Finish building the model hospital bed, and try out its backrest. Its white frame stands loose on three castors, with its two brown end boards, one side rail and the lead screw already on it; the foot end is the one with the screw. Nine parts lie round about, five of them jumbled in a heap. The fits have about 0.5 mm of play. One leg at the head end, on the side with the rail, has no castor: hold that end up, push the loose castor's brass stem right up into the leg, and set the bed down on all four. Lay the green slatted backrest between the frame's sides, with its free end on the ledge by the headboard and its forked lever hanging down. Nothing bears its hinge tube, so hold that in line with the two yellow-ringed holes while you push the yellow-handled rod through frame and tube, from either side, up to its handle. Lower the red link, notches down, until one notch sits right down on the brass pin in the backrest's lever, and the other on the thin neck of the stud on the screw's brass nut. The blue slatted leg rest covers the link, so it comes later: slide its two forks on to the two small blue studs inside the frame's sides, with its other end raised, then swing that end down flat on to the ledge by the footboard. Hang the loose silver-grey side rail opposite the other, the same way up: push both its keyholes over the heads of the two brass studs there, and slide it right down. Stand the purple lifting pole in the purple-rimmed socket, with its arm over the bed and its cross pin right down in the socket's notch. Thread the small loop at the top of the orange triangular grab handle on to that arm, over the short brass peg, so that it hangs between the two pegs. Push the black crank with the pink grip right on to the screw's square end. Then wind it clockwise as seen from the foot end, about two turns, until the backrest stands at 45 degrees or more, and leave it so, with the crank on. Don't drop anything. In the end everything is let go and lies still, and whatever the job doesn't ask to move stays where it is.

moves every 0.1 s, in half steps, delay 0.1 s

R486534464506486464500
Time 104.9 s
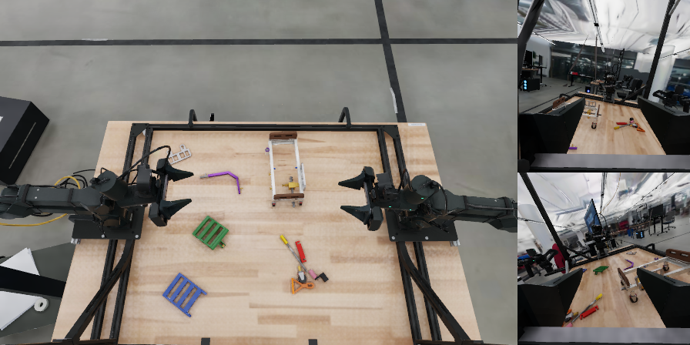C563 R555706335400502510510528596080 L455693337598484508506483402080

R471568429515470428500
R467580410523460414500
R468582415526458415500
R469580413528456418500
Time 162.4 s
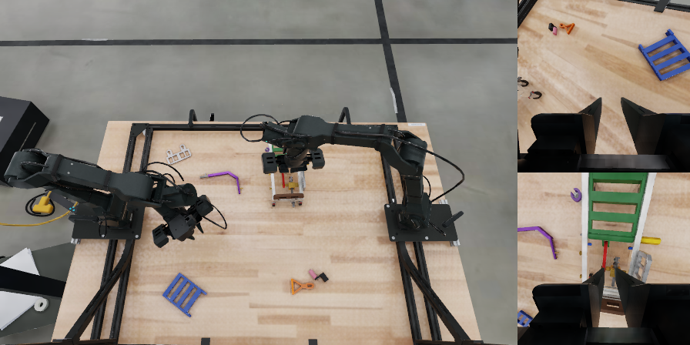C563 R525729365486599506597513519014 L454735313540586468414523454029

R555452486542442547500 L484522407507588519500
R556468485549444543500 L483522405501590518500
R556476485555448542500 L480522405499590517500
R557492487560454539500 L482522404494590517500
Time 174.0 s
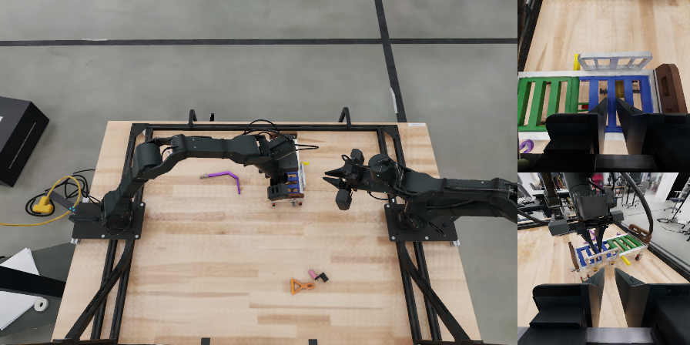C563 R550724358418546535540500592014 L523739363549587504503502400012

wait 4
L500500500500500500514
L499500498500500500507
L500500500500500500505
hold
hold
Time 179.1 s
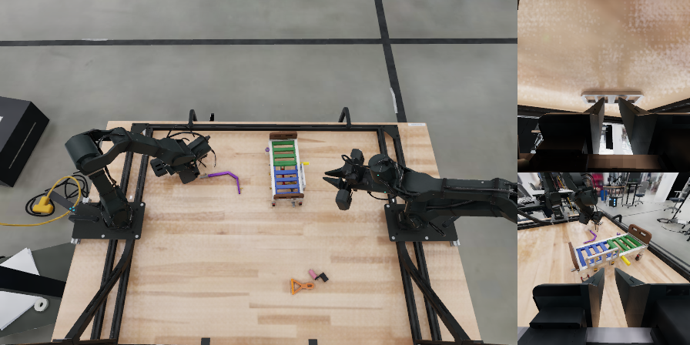C563 R550724358418546535540500592014 L427753394475579555410501457020

L499502498498500501480
L500500500500500500490
L500500500500500500491
L500500500500500500491
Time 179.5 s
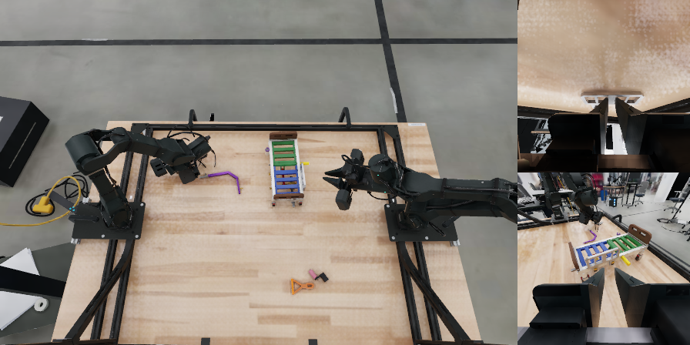C563 R550724358418546535540500592014 L427753394474580555410501457010

L500500500500500500491
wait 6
L502482496
L507462491501498497491
L542450480500488472491
L573450470500478446491
L599452462497472429491
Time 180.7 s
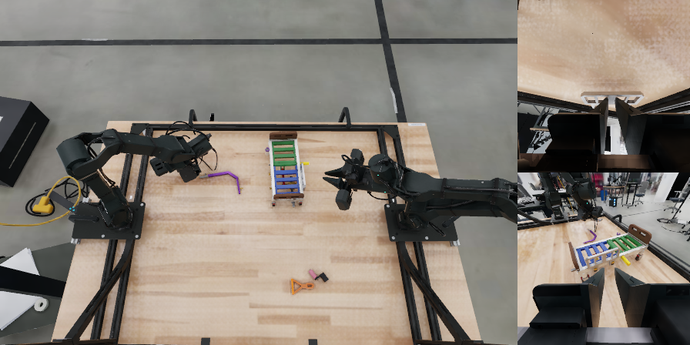C563 R550724358418546535540500592014 L431746392480582554412510453010

L603456457493468425491
L607460457484468423491
L608464454480468423491
L611466455475470427491
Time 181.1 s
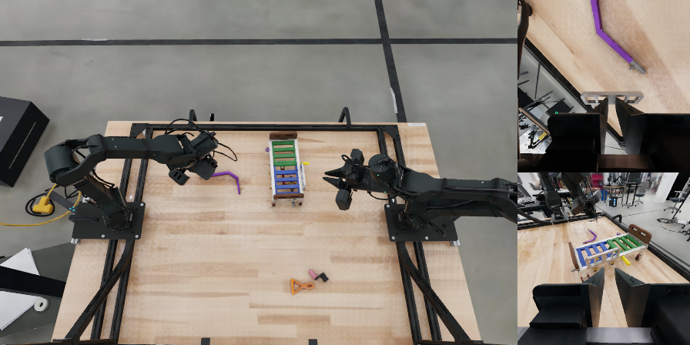C563 R550724358418546535540500592014 L452738383512587547440545433010

L612466454470474430491
L612470454462476432491
L613474451456478433491
L613476451451482438491
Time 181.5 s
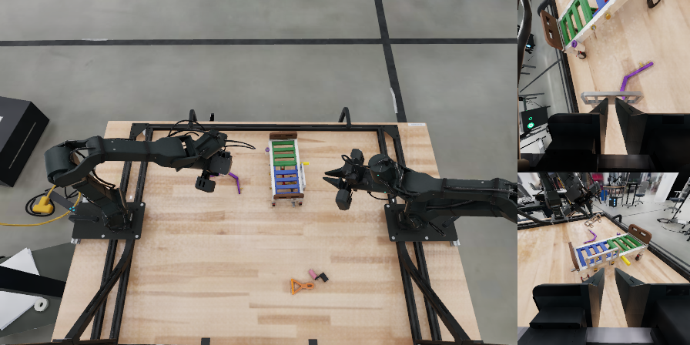C563 R550724358418546535540500592014 L474732374546582534478547414010

L611480452446486441491
L611486452443490448491
L611490452441494451491
L584498469460498468491
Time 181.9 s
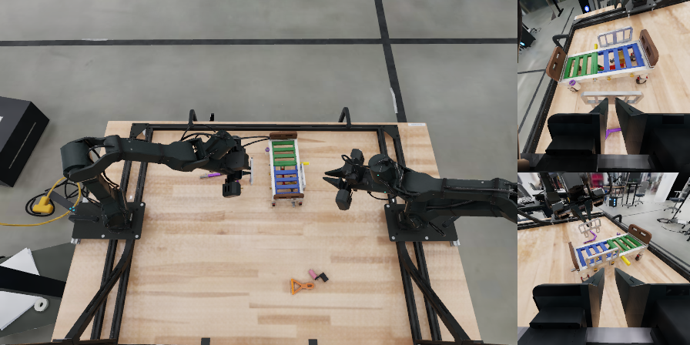C563 R550724358418546535540500592014 L496730365572568512502516401010

L554504484479500485491
L524504497495500496491
L511500498
L502498499
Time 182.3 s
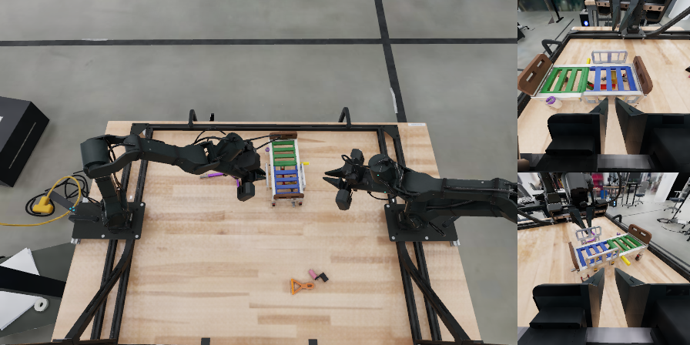C563 R550724358418546535540500592014 L505730362579561504504501400010

hold
hold
L506498499
L511498498
L511498498
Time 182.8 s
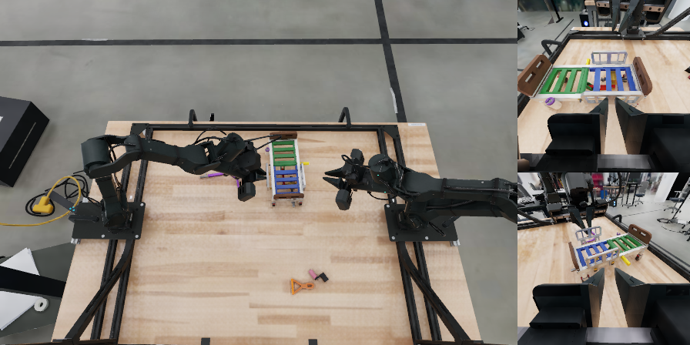C563 R550724358418546535540500592014 L506730362579561503503501400010

L507502500
L507500500
L507498500
L509498499
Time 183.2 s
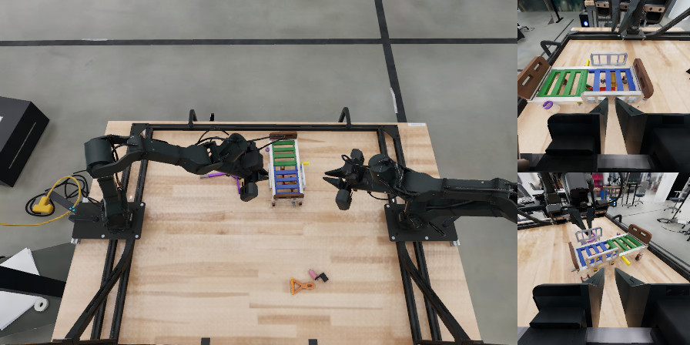C563 R550724358418546535540500592014 L508730362579561503503501400010

L510500501
L507498500
hold
hold
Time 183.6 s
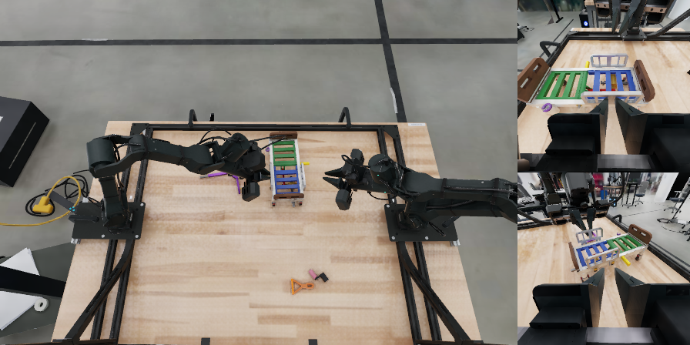C563 R550724358418546535540500592014 L509730362579561503503501400010

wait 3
L500504500501500497491
L500506500
L500510500
L498510501
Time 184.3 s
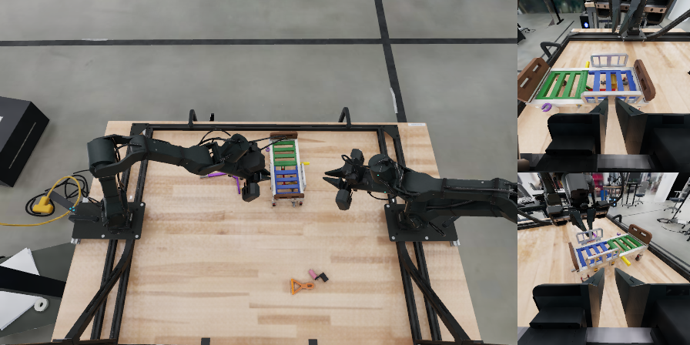C563 R550724358418546535540500592014 L509731362580560504504501400010

L497514499
L497514499
L497510499
L498504501
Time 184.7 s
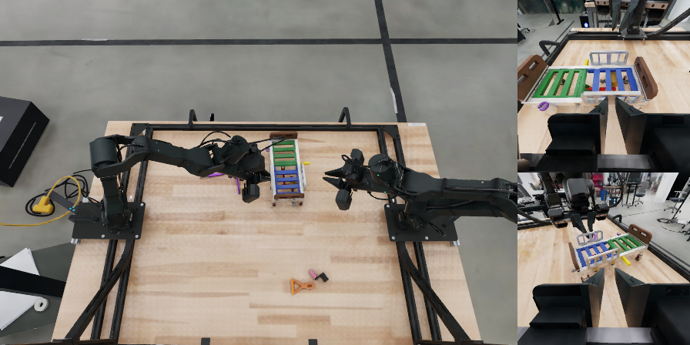C563 R550724358418546535540500592014 L509733362580560504504501400010

hold
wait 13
L500500500500500500514
L500502500500500500508
L500500500500500500506
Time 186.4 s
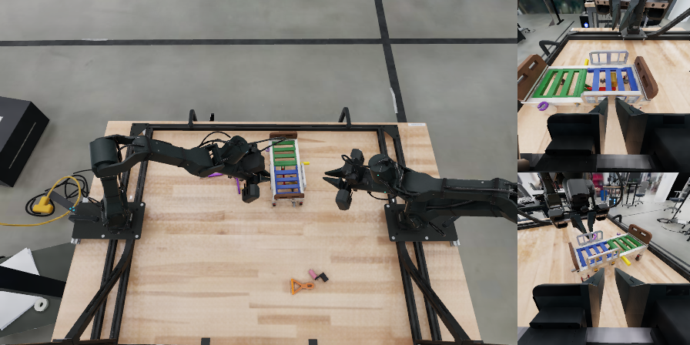C563 R550724358418546535540500592014 L509733362580560504504501400014

hold
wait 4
L483488499
L468474498
L455476503498496513500
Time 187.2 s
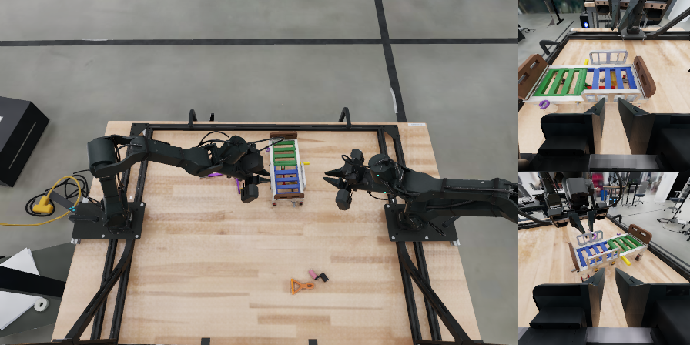C563 R550724358418546535540500592014 L507732361580560504504501400018

L450486509496494525500
L439510522493488551506
L432526534493484570506
L426534537492482580510
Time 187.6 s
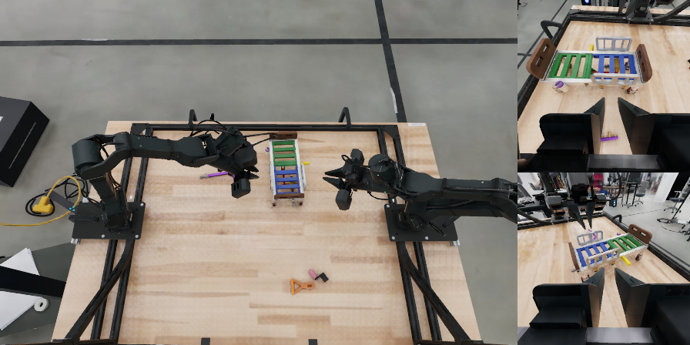C563 R550724358418546535540500592014 L497730364563578505509499400021

L424536536491486582507
L424532533489490583509
L423530534489492583506
L423530534488496582500
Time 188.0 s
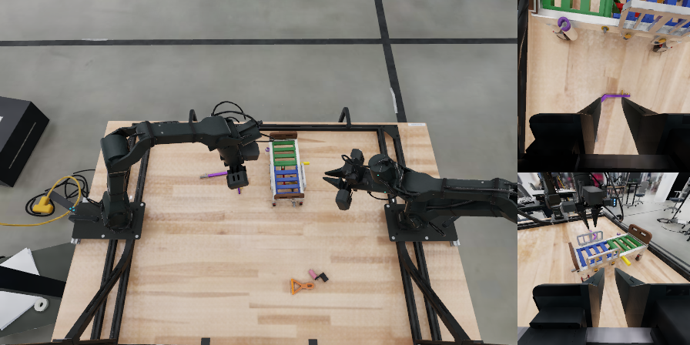C563 R550724358418546535540500592014 L482737371510599502518500402032

L423530534486500583500
L454518520492500549500
L487504510498500515500
hold
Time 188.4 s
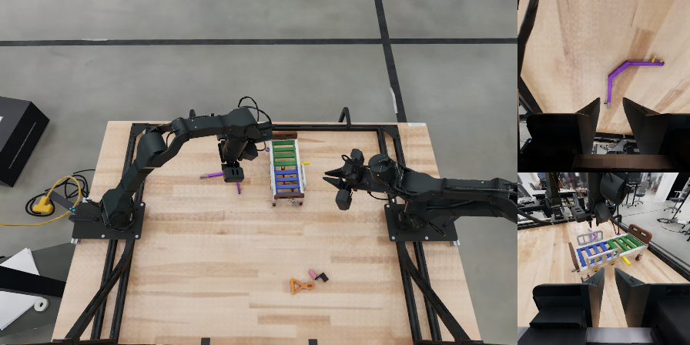C563 R550724358418546535540500592014 L470742377467594496518502402033

hold
hold
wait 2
L492514498499502503494
L485528498499502505494
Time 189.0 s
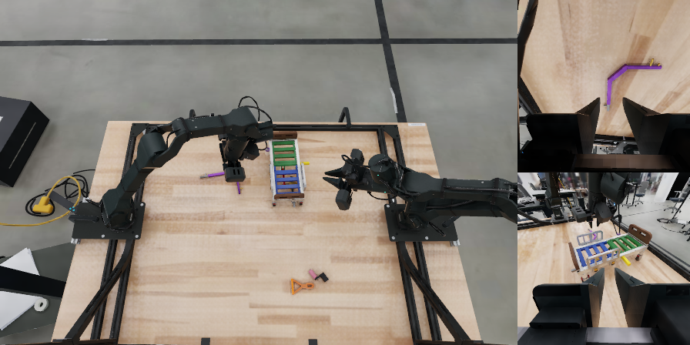C563 R550724358418546535540500592014 L470742376467594496518502402033

L480534498497502507487
L480532498500500507491
L485526498499500505493
L488522500
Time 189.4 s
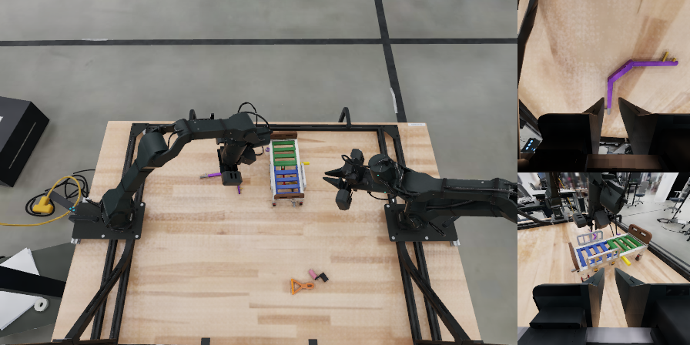C563 R550724358418546535540500592014 L467748376464593495517501401020

L494520501
L497518502
L498516501
L497516499
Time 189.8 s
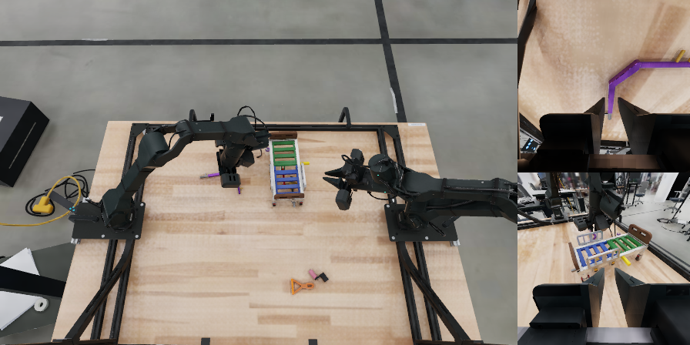C563 R550724358418546535540500592014 L466752376463593495517501401019

L497510499
hold
L500500500500500500481
L501498502500500500481
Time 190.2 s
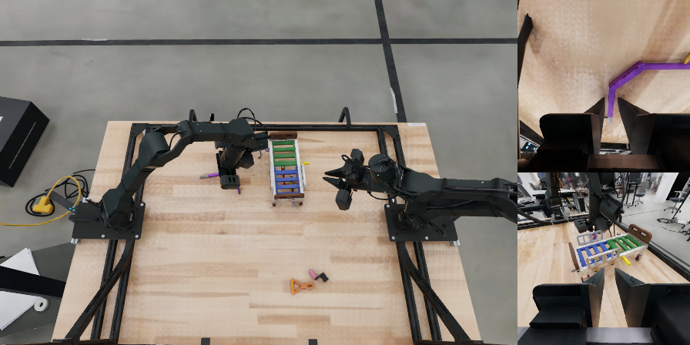C563 R550724358418546535540500592014 L465754376463593494517501401014

L501498502500500500491
L500500500500500500492
L500500500500500500492
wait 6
L503480501
L505458501503500498492
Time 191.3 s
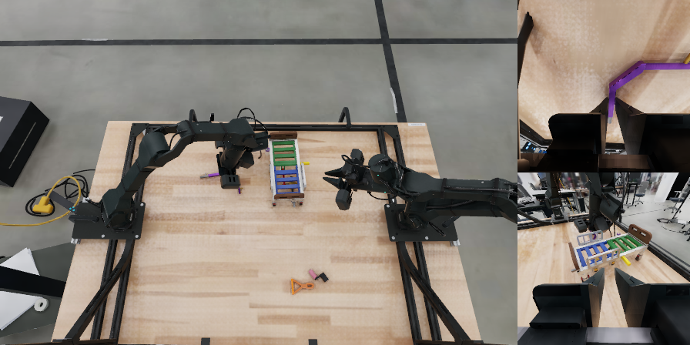C563 R550724358418546535540500592014 L466753376463593494517501401009

L532432511522496475492
L556418520542492454492
L576412527554484435492
L583414530556480427492
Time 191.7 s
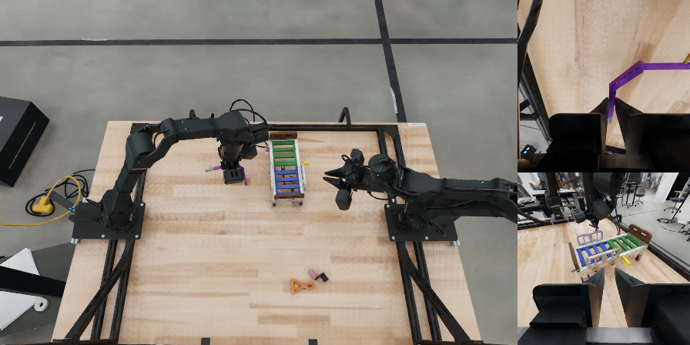C563 R550724358418546535540500592014 L473739378483598511521515403009

L584418531553478422492
L584422531549476417492
L581432531539476414492
L581434531536474411492
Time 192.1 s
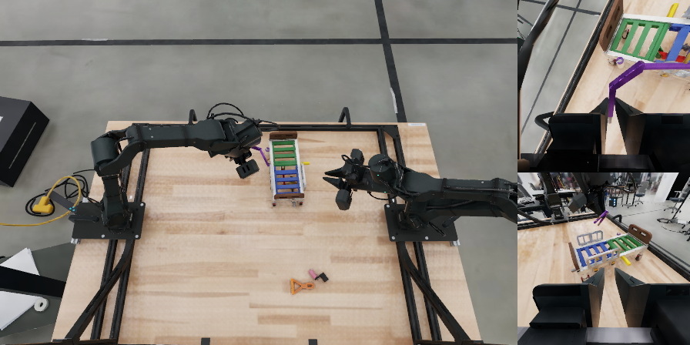C563 R550724358418546535540500592014 L490724384530584546548528417009

L577446528528476411492
L575454528525476408492
L548482518514486438492
L522508510507492468492
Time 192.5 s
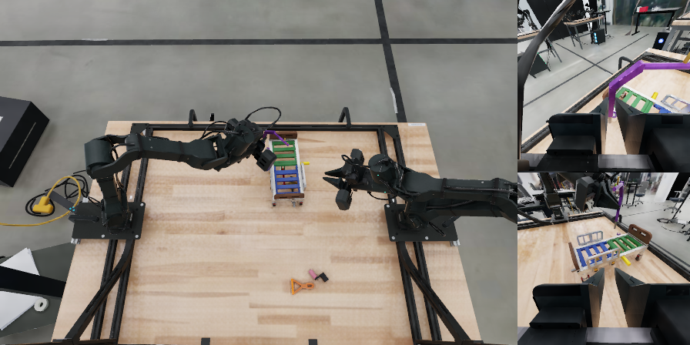C563 R550724358418546535540500592014 L506714390560544567572506431009

L507514503502498492492
L503506501
hold
hold
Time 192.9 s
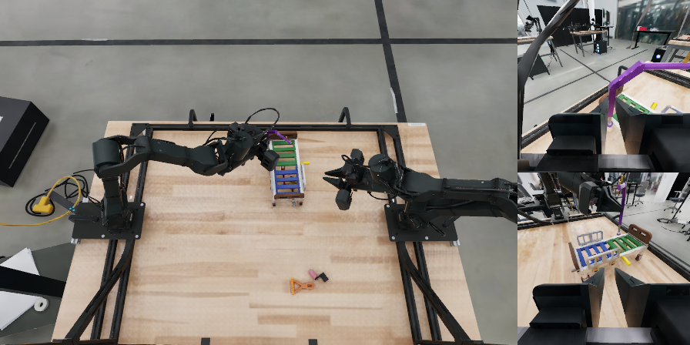C563 R550724358418546535540500592014 L508716391562538568574501432009

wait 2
L500504500
L499510503
L498512501
L500510500
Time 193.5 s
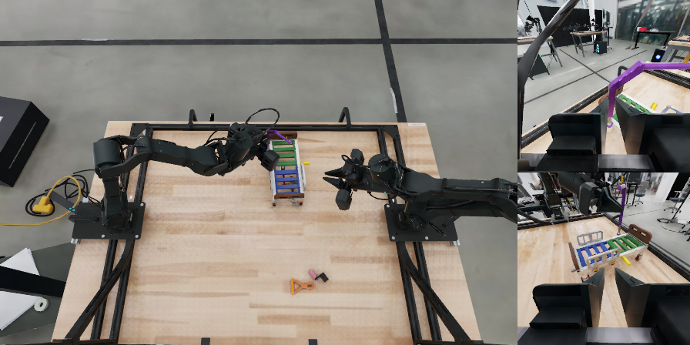C563 R550724358418546535540500592014 L508717391562537569574501432009

L500510500
L500510500
L500514500
L500516500
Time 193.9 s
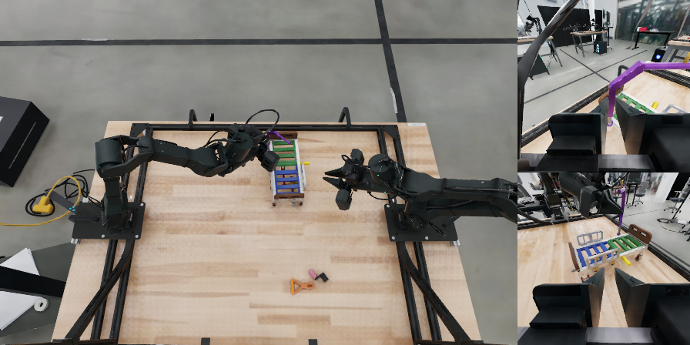C563 R550724358418546535540500592014 L508718391563537569574500432009

L499520498
L497524499
L497526499
L500520500
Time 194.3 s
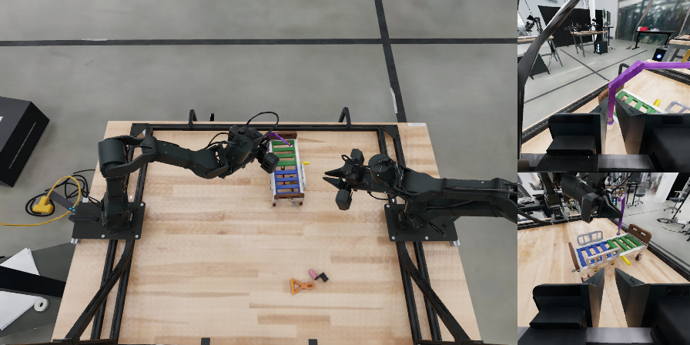C563 R550724358418546535540500592014 L507721391562537569574501433009

L500518500
L500518500
L499516498
L499512498
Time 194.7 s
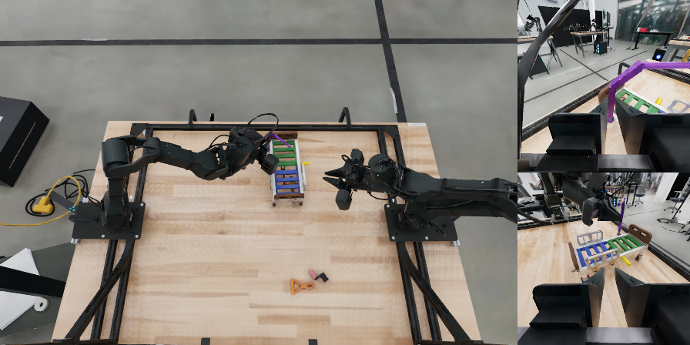C563 R550724358418546535540500592014 L508723391563536569574500433009

L497506499
L497508499
L497508499
L500504500
L500504500
hold
L499504498502500499492
L497506499503500498492
L499506498
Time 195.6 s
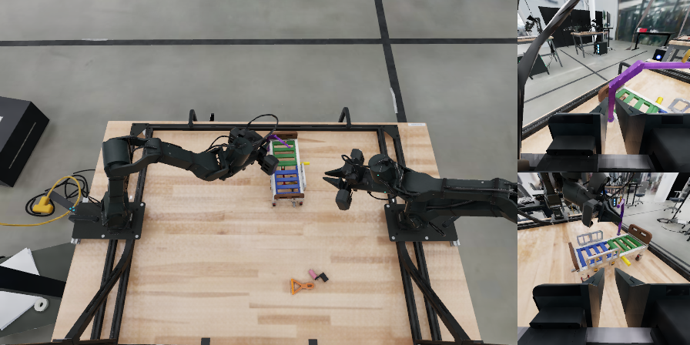C563 R550724358418546535540500592014 L508724391563536569574500433009

hold
hold
hold
R494510466524474481505 L500500500501500502514
R491518433547450462505 L498500501501500502508
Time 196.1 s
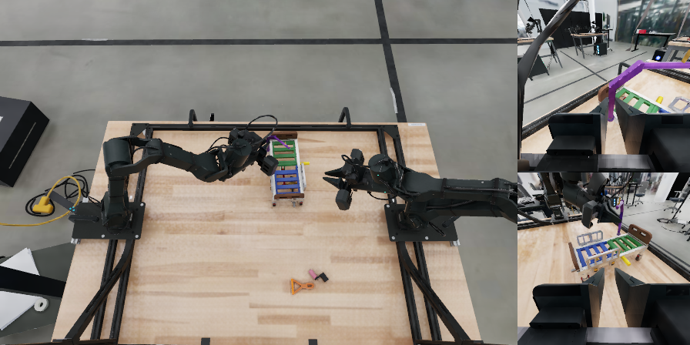C563 R550724357418546534538498593015 L507724391563535569574500432009

R489520416562434456508 L500504500500500500506
R489518416564434459506 L502494499
R489518418563432465509 L486484485
R489520418563430465506 L471476471
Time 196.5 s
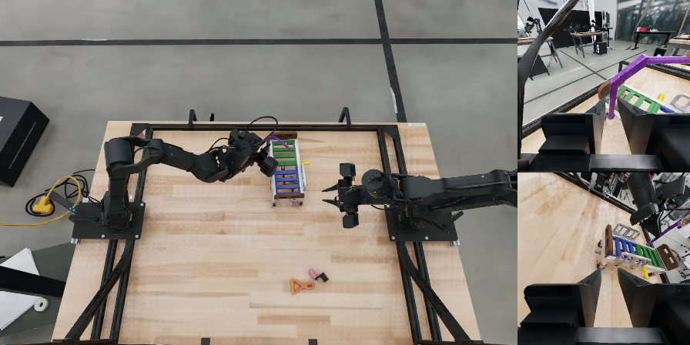C563 R548728341421558520489455589024 L507725390563536569574502432017

R490520420562428468508 L453480456500508500500
R490518420561428470505 L441490449498514501500
R489518423561426473508 L426500439498524501500
R488518421560424476506 L415504432500530500500
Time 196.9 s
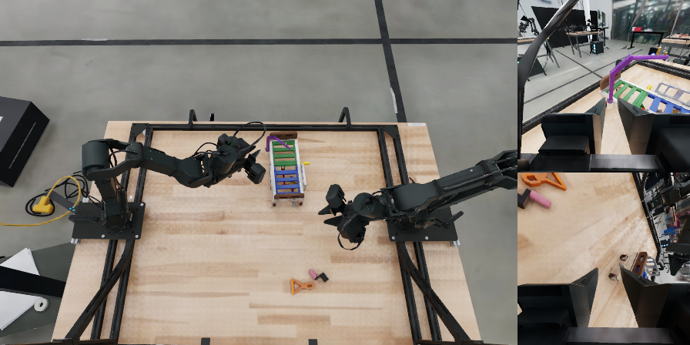C563 R546732325428569508441433545034 L497722381567537564569501428017

R489518423559424479508 L409508429500534500500
R489518423559422481506 L410506430500534500500
R490518425558420484508 L410504430502534499500
R490518425558420484505 L410506430503534498500
